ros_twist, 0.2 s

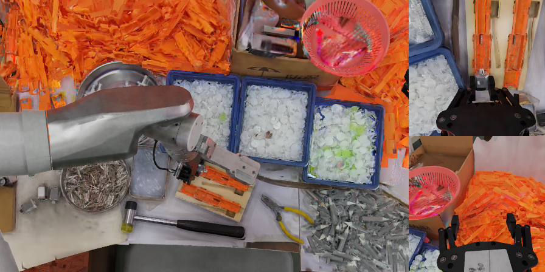R 462 -339 243, 93 22 -28, 24 -97 2, 70. L 323 44 34, -4 -15 -99, -96 29 0, 18. Camera 118 14 1062, 25 2 -97, 7 -100 0

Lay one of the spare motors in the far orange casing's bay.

right_twist: {linear: {x: 0.000, y: 0.000, z: 0.000}, angular: {x: 0.00, y: 0.00, z: 0.00}}
right_gripper: {position: 0.070}
left_twist: {linear: {x: -0.003, y: -0.002, z: 0.042}, angular: {x: -0.46, y: 0.15, z: -0.07}}
left_gripper: {position: 0.004}
